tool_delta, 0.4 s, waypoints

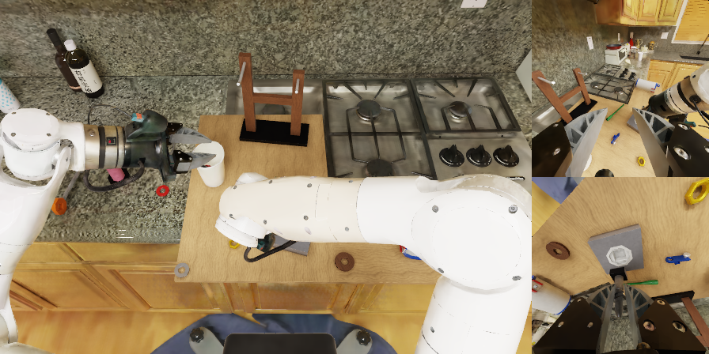R 43 754 416, 27 87 42, -84 0 54, 15. L -130 570 458, 86 43 28, 31 0 -95, 38. Camera 877, -2 82 57, 100 3 0

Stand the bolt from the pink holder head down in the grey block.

R510500516499500502494 L500500500500500500501
